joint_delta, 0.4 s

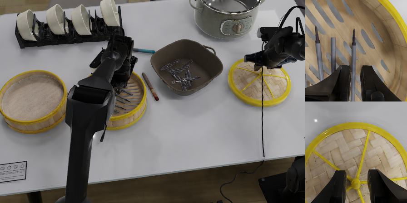R joints -11 106 -70 0 27 5, 431 -354 74, 44 -6 -90, -15 -99 -1, 24. L joints -25 136 -113 8 68 -77, 454 125 44, 14 6 -99, 73 -68 6, 11. Camera -298 165 966, 59 -12 -80, -18 -98 1

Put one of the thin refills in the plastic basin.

R500500500500500500501 L501501499495501502489
